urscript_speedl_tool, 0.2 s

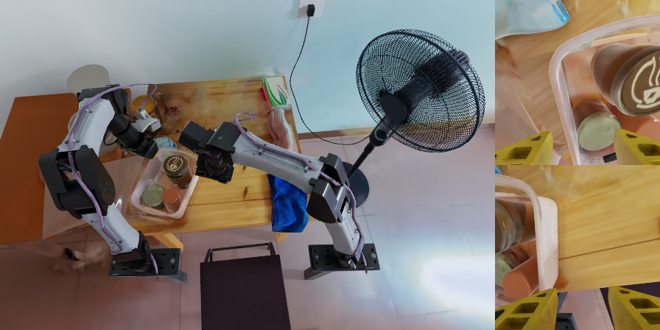R -105 732 351, -23 96 13, 95 25 -18, 38. L -321 751 433, 23 97 -8, 89 -25 -39, 45. Camera 900, 0 89 47, 100 0 0

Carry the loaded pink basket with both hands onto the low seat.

speedl(in_tool([-0.066, -0.132, 0.092, 0.08, -0.13, 0.12]), a=5) # right
rq_move(170) # right
speedl(in_tool([0.008, -0.014, -0.002, -0.02, -0.03, -0.15]), a=5) # left
rq_move(154) # left
